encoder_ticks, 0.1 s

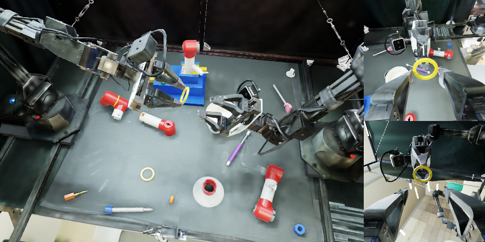R joints 14 6 59 14 -91 84, -57 -59 270, 1 91 41, 0 41 -91, 61. L joints -13 -14 26 41 19 -44, -57 10 306, 0 -91 -42, -100 0 -1, 44. Camera -426 -59 777, 53 9 -84, 15 -99 -2
2204,2113,2714,2207,1012,3001,61,1898,1885,2344,2512,2259,1545,44

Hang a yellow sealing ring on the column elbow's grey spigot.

2202,2109,2698,2199,1026,3001,62,1898,1885,2344,2512,2259,1545,40
